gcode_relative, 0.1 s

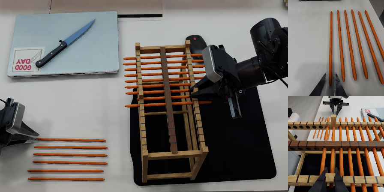R 359 -134 201, -2 86 -51, 100 1 -1, 12. L 350 268 22, -7 -81 -59, -100 7 2, 14. Camera 0 2 830, 49 -3 -87, -6 -100 1

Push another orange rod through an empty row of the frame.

T1 G91 G1 X0.0 Y0.0 Z0.0 A0.0 B0.0 C0.0 S0.0
T2 G91 G1 X-0.4 Y-1.5 Z-4.4
